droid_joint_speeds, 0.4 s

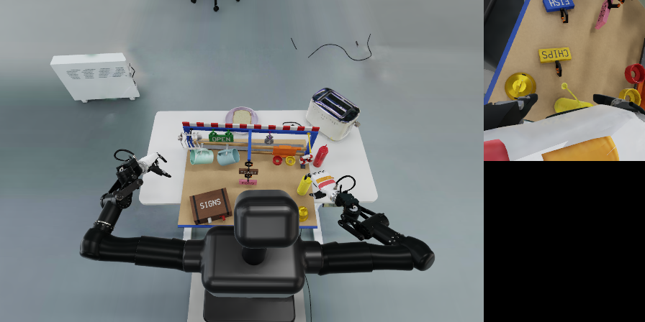R joints 54 -89 9 126 -84 -13 -11, 346 -253 206, 10 54 -84, 90 30 30, 64, tips -46 105 190, -50 193 197, -51 123 149, -71 125 142, -93 128 136. L joints -56 87 -35 -99 43 -29 28, 382 373 270, 4 -73 -68, 85 38 -37, 90, tips -1 110 174, -4 222 177, 17 140 131, 32 150 122, 53 158 115. Camera -172 33 1299, 51 1 -86, 3 -100 0

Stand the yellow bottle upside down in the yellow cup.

[-0.24, -0.08, -0.26, -0.17, 0.56, -0.48, 0.47, 0.24, 0.000, 0.000, 0.000, 0.000, 0.000, 0.000, 0.000, 0.000, 0.000, 0.000, 0.000, 0.000, 0.000, 0.000, 0.000, 0.00, 0.00, 0.00, 0.00, 0.00, 0.00, 0.00, 0.00, 0.000, 0.000, 0.000, 0.000, 0.000, 0.000, 0.000, 0.000, 0.000, 0.000, 0.000, 0.000, 0.000, 0.000, 0.000]
